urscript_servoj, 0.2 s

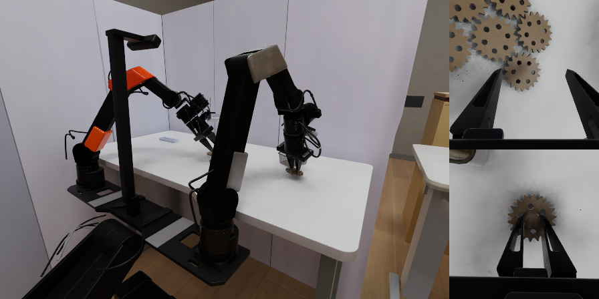R joints -15 103 -60 21 8 4, 350 -397 35, 39 2 -92, -27 -96 -13, 19. L joints -55 120 -87 12 0 -34, 305 -86 63, 34 -54 -77, -39 -83 40, 72. Camera -358 -608 306, 78 56 -28, 58 -81 0
servoj([-0.2609, 1.8002, -1.0473, 0.3689, 0.1359, 0.0735]) # right
rq_move(203) # right
servoj([-0.9674, 2.0981, -1.5228, 0.2134, 0.0065, -0.5964]) # left
rq_move(59) # left

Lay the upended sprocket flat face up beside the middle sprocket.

servoj([-0.2021, 1.7820, -1.1342, 0.4848, 0.3702, 0.2319]) # right
rq_move(255) # right
servoj([-0.8969, 1.9750, -1.2458, -0.1347, -0.1144, -0.8782]) # left
rq_move(56) # left
